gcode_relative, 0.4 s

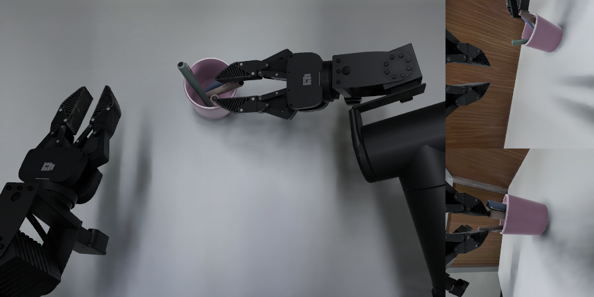R 466 33 137, 5 91 -41, -99 0 -13, 30. L 445 215 195, 88 -11 -47, 3 98 -18, 33. Camera 301 14 702, 14 4 -99, 0 -100 -4

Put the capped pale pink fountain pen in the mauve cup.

T1 G91 G1 X-6.3 Y-8.5 Z36.2 A0.0 B0.1 C0.0 S31.4
T2 G91 G1 X0.0 Y0.0 Z0.0 A0.0 B0.0 C0.0 S34.3
